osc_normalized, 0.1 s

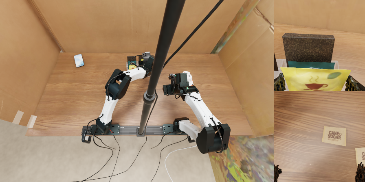R 265 -202 151, 56 10 -82, 18 -98 0, 79. L 512 -40 149, 87 4 -48, 8 -99 7, 64. Camera -170 41 899, 48 -1 -88, -1 -100 1

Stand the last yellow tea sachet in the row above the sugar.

[0.000, 0.000, 0.000, 0.000, 0.000, 0.000, -0.86, 0.001, 0.002, -0.001, 0.000, 0.000, 0.000, -0.42]
